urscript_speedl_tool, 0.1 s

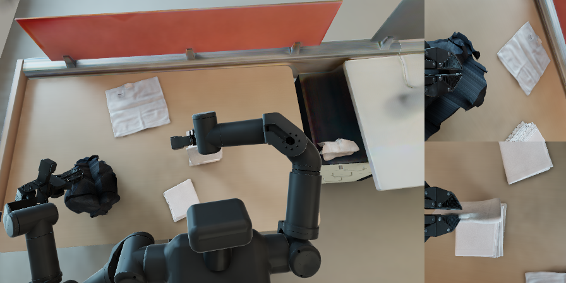R -36 1102 381, -2 99 11, -17 -11 98, 9. L -549 1080 259, 27 79 56, 90 1 -45, 9. Camera 1441, 0 94 35, 100 0 0

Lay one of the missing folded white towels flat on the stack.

speedl(in_tool([-0.002, 0.160, 0.092, 0.00, 0.00, 0.00]), a=5) # right
rq_move(255) # right
speedl(in_tool([0.000, 0.000, 0.000, 0.00, 0.00, 0.00]), a=5) # left
rq_move(255) # left
